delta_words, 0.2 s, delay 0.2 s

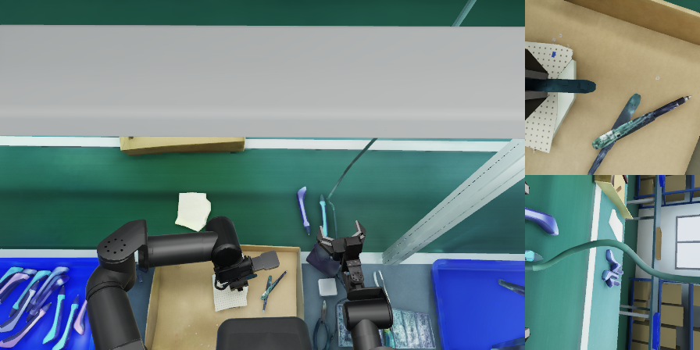R 231 1231 394, -13 27 95, 99 -2 14, 107. L -82 1296 224, 0 100 1, 30 1 -95, 12. Camera 1356, 0 91 41, 100 0 0

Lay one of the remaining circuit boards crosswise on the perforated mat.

L left 23 down 7 away 7 cw 6 close 12
